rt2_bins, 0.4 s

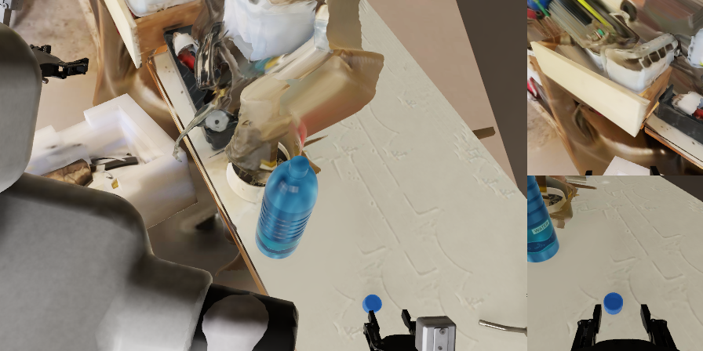R 162 -452 57, 84 22 -50, 26 -97 0, 48. L 473 204 126, 83 -14 -55, -17 -99 1, 70. Camera -92 -223 851, 50 2 -87, 21 -97 10

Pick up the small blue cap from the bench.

0 147 139 106 128 127 127 86 128 128 128 128 128 128 0
